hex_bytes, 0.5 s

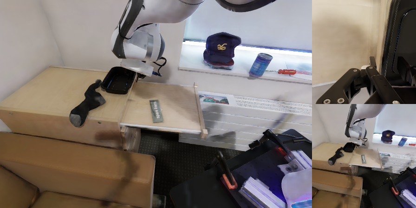R -102 438 688, -25 94 24, -96 -28 9, 41. Camera 480, 3 66 75, 100 -5 0

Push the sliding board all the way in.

8BD46F72F7D69DF80ACBA
